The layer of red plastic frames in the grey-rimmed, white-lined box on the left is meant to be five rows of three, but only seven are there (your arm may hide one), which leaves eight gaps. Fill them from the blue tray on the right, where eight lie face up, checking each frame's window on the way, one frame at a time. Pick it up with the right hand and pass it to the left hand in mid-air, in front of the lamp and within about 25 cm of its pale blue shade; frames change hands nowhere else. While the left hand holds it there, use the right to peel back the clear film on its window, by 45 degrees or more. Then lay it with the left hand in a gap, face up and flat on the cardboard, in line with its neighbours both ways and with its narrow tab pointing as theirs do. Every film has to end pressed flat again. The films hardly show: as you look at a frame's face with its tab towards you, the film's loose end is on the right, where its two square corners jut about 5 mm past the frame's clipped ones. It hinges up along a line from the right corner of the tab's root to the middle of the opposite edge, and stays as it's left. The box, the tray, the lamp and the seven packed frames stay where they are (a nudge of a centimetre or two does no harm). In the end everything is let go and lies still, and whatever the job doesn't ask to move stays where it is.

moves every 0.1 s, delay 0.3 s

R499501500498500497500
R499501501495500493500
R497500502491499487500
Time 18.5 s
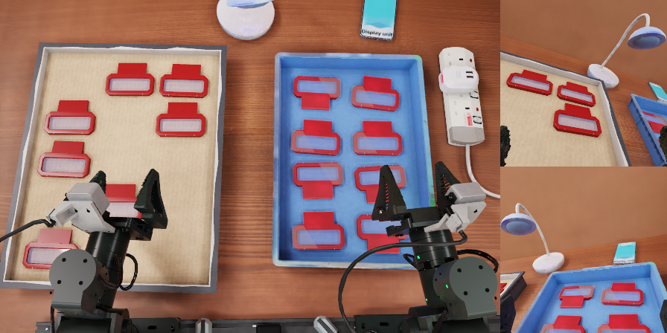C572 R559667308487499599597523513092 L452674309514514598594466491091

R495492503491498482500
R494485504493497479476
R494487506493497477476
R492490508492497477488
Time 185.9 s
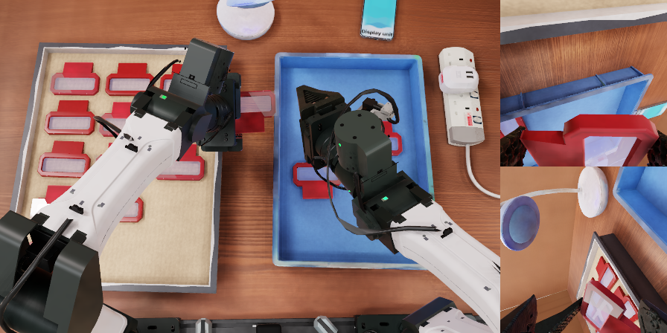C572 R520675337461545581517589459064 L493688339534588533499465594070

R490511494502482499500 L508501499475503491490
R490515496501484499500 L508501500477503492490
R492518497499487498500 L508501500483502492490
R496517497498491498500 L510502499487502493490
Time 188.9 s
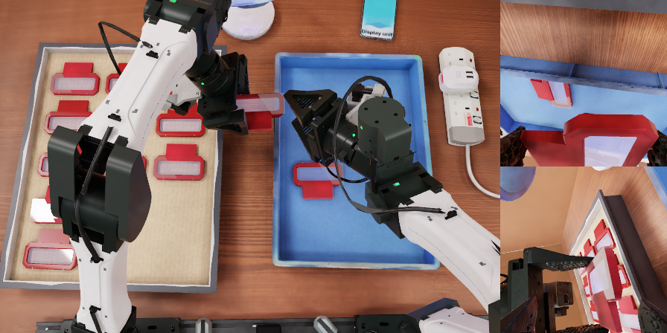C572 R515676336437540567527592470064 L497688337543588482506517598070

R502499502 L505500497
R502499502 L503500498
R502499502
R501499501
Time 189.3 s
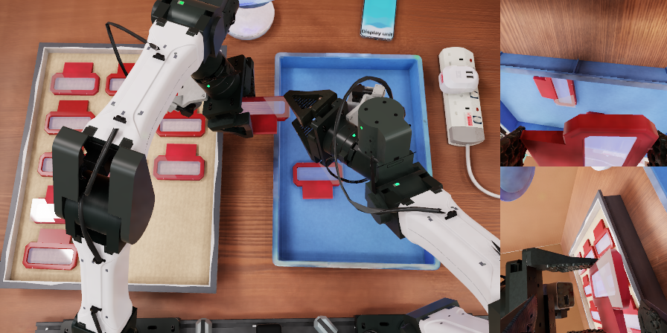C572 R516676336437540567527591470064 L500688335543588481509517598070

hold
hold
hold
hold
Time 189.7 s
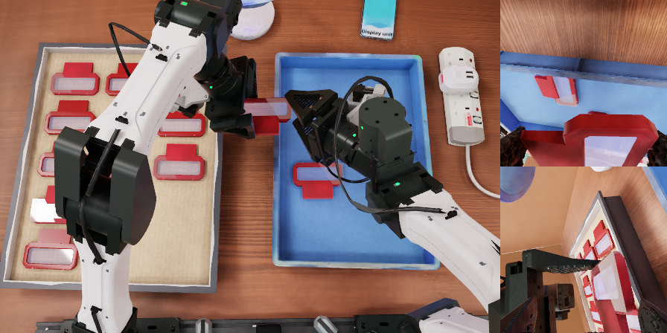C572 R516676336437540567527591470064 L500688335542588481509517598070

hold
hold
hold
hold
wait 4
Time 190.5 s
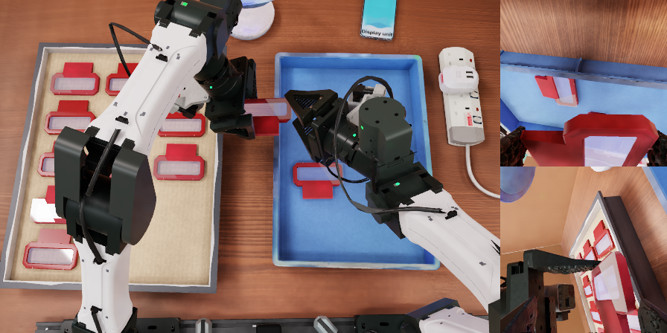C572 R516676336437540567527591470064 L500688335542588480508518598070

hold
R500499500500500500467
R500499500500500500467
R500497501501500500484
R499496502
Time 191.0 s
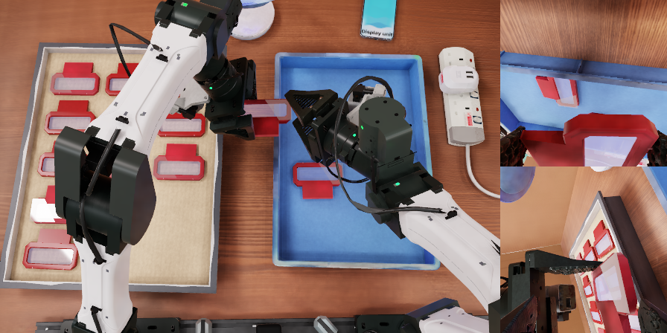C572 R516677336438541567527591469055 L500689335542588480508518598070

R499496501
R499496501
R496496499501500500490
R493495496501500500490
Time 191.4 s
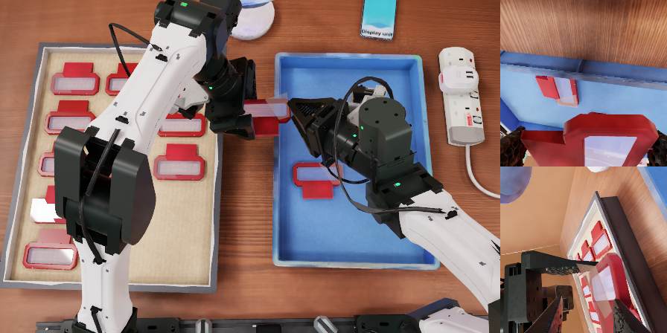C572 R516677336438541566527591469032 L500689335543588480508518598070

R494491493501500500486
R496488491501500500491
R497486491501500501490
R498488493501500501493
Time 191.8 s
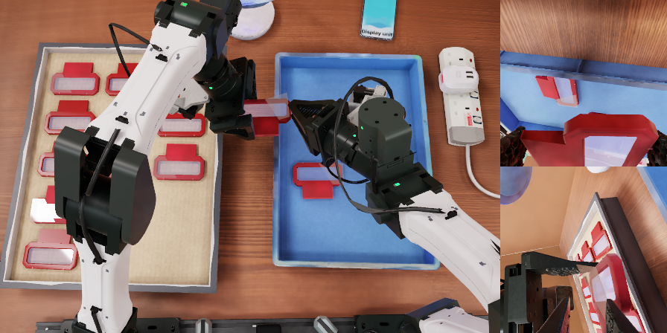C572 R516677336438542567527591469020 L500689335543588480508518598070

R492494492498505498500
R487497490496509496500
R482494491495516493500
R483490495495521492500
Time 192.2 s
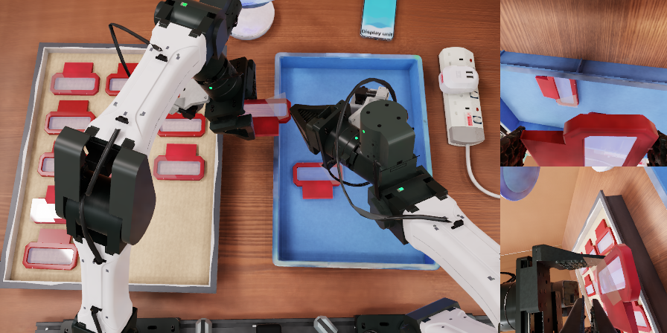C572 R516675334439542567527591468005 L500689335543588480508518598070

R491487500498519495500
R501489506499520496500
R507496507497521494500
R501500511497516495500
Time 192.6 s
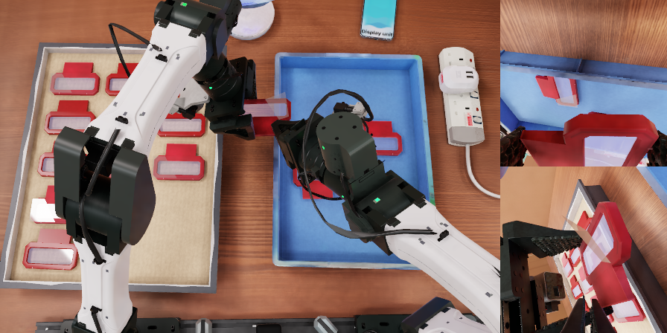C572 R508676329449553568532585458004 L500688335543588480508518598070

R498502515499511497500
R497506514499507498500
R496507510500504498500
R495504510
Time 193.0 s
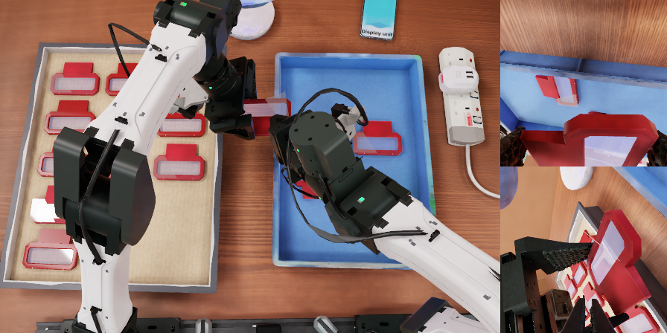C572 R509674331464557574528582451004 L500688335543588480508518598070

R494503509
R494503509
R494503509
R495503507
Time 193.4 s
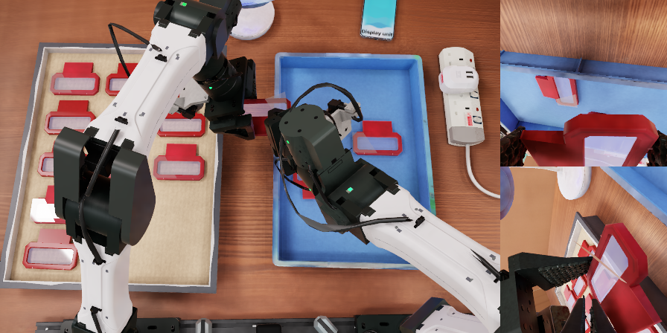C572 R508676334467557575527582449004 L500688335542588480508518598070

R496502505
R498501503
R498500503
R498500503
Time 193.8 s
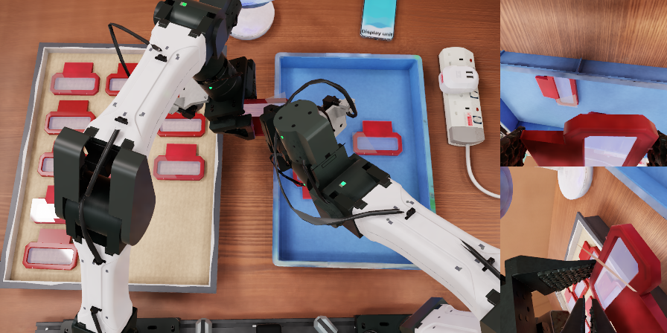C572 R507677336467557575527582449004 L500688335542588480508518598070

R498500503
R499501502
hold
hold
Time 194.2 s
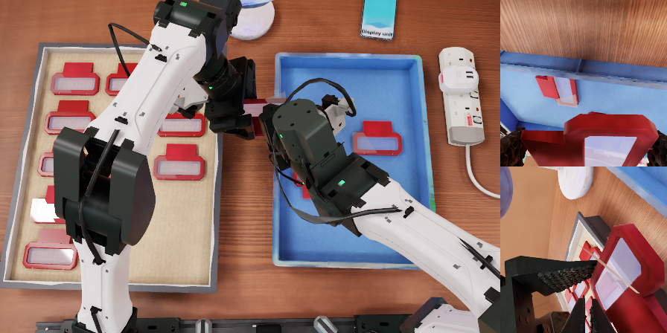C572 R506677336467557575527582449004 L500688335542588480508518598070

hold
hold
R501498497
R502496495
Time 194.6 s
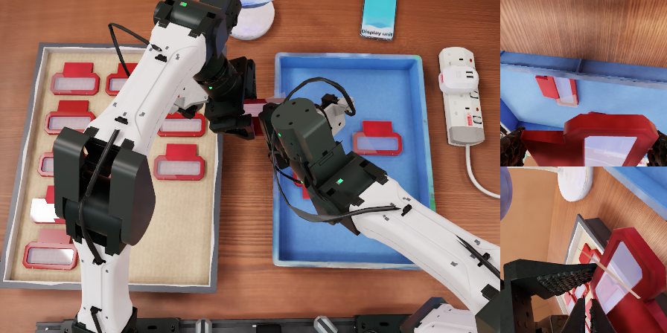C572 R506677337468557575527582449004 L500688335542588480508518598070

R507495494
R511493493
R517491497
R520493501
R522499502
R517503499498497500500
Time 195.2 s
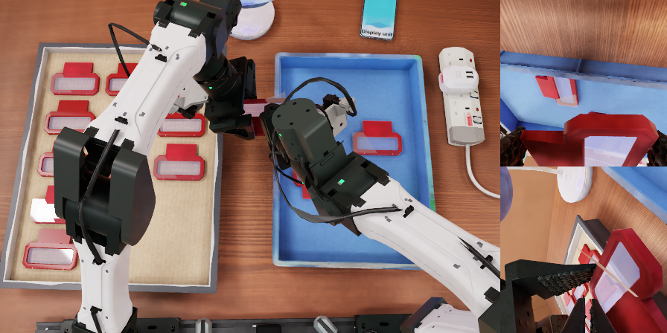C572 R507676336468557576527582449004 L500688335542588480508518598070

R512504496498496500500
R510505494498496500500
R510505494498497500500
R511505494498497500500
